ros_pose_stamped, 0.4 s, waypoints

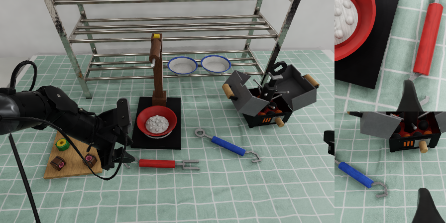R 226 -296 212, 77 0 -63, 0 -100 -1, 31. L 297 121 78, 12 -52 -85, -99 -16 -4, 43. Camera 0 29 528, 69 -2 -72, -3 -100 -1
right_pose: {position: {x: 0.2265, y: -0.2961, z: 0.2115}, orientation: {x: -0.904, y: 0.002, z: -0.429, w: 0.003}}
right_gripper: {position: 0.0311}
left_pose: {position: {x: 0.2971, y: 0.1208, z: 0.0784}, orientation: {x: 0.726, y: -0.629, z: 0.225, w: 0.164}}
left_gripper: {position: 0.0429}

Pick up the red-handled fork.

right_pose: {position: {x: 0.2284, y: -0.2970, z: 0.2156}, orientation: {x: -0.898, y: 0.001, z: -0.441, w: 0.000}}
right_gripper: {position: 0.0307}
left_pose: {position: {x: 0.3000, y: 0.0946, z: 0.0630}, orientation: {x: 0.657, y: -0.708, z: 0.178, w: 0.187}}
left_gripper: {position: 0.0439}
